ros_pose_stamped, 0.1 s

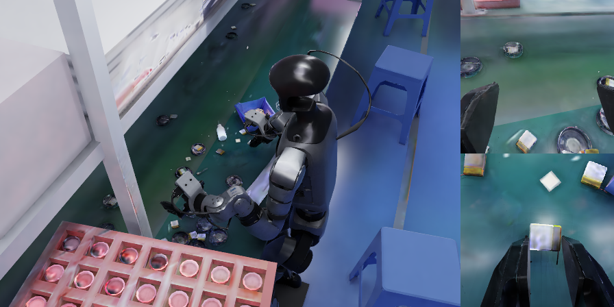R 188 -161 39, 55 -12 -83, -20 -98 1, 25. L 297 215 132, 92 -25 -32, -23 -97 8, 80. Camera -136 872 1047, 26 -66 -70, -93 -37 0
right_pose: {position: {x: 0.1881, y: -0.1614, z: 0.0390}, orientation: {x: 0.951, y: -0.094, z: 0.292, w: 0.036}}
right_gripper: {position: 0.0250}
left_pose: {position: {x: 0.2969, y: 0.2151, z: 0.1316}, orientation: {x: 0.808, y: -0.074, z: 0.576, w: 0.100}}
left_gripper: {position: 0.0798}

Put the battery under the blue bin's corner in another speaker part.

right_pose: {position: {x: 0.1871, y: -0.1272, z: 0.0420}, orientation: {x: 0.953, y: 0.008, z: 0.302, w: 0.001}}
right_gripper: {position: 0.0000}
left_pose: {position: {x: 0.2969, y: 0.2152, z: 0.1318}, orientation: {x: 0.808, y: -0.074, z: 0.576, w: 0.099}}
